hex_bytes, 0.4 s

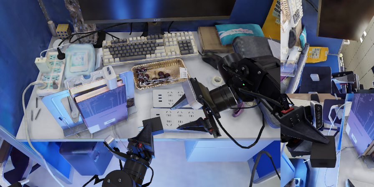R 94 491 263, -85 51 -15, -17 1 99, 60. L 20 527 247, 34 -6 94, -15 -99 -1, 28. Camera 718, -1 82 57, 100 1 0

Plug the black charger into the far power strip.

8028038048017F980D505800800800800800800FFF
